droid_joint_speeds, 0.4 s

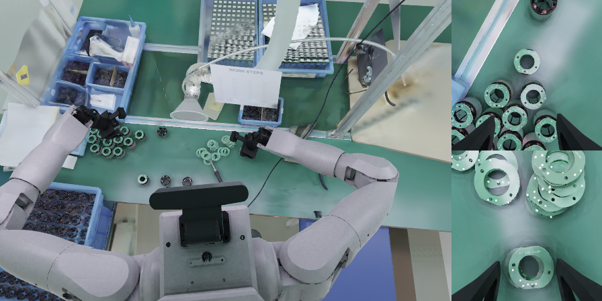R joints -54 -54 91 97 -45 -40 19, 508 -158 29, 13 35 -93, 91 -41 -3, 52. L joints 64 66 -84 -84 27 25 55, 605 386 157, 12 -34 -93, -94 -34 0, 55. Camera 39 -44 1306, 35 -2 -94, -9 -100 -1

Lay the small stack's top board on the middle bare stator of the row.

[0.00, 0.01, 0.00, -0.02, 0.00, 0.01, 0.01, 0.40, 0.00, 0.00, 0.00, 0.00, 0.00, 0.00, 0.00, 0.38]
